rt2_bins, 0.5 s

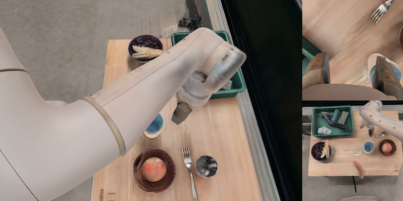R 638 -71 145, -1 0 -100, -69 -73 0, 92. Camera 502 -329 754, 4 45 -89, 100 -7 0

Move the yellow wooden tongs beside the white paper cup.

0 113 171 130 129 128 154 113
